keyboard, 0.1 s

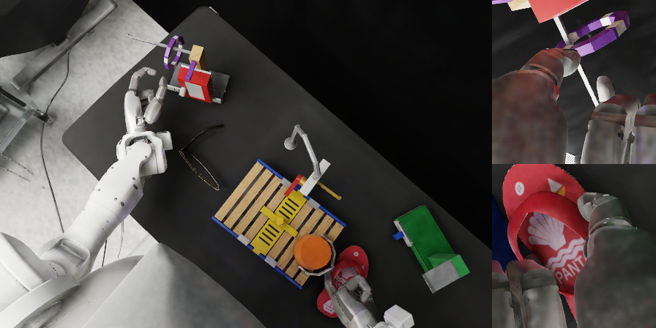R 268 954 -80, 38 64 67, 87 -1 -49, 60, tips -49 -67 199, -51 -147 198, -19 -80 96, 0 -82 92, 20 -87 81. L -223 868 416, 63 -5 78, -74 27 62, 26, tips -42 83 195, -40 115 196, -17 78 100, 1 80 93, 21 83 84. Camera 998, 0 98 21, 100 0 0

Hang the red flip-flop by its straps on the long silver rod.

R> d3 r5 s2 x11 L> z2
